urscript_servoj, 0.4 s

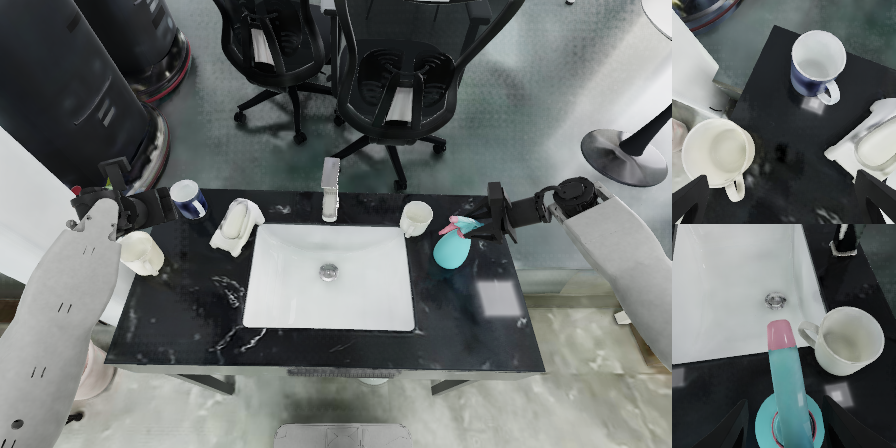R joints -15 -45 23 85 -9 -9 72, 562 -261 169, 10 75 -65, 99 -14 -1, 46. L joints -4 37 3 -110 84 54 -59, 549 446 223, 55 21 -81, 37 -93 1, 89. Torso joints -102. Base. Head 0 58. Camera 158 59 814, 53 -2 -85, 0 -100 2
servoj([-0.2628, -0.7921, 0.3969, 1.4749, -0.1562, -0.1537, 1.2492]) # right
rq_move(125) # right
servoj([-0.0669, 0.6374, 0.0549, -1.9145, 1.4624, 0.9449, -1.0327]) # left
rq_move(3) # left
set_torso([-0.102])
set_base([0.000, 0.000, 0.0000])
set_head([0.0000, 1.0185])

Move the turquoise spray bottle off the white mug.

servoj([-0.2658, -0.7910, 0.3953, 1.4739, -0.1594, -0.1535, 1.2466]) # right
rq_move(255) # right
set_base([0.000, 0.000, 0.0003])
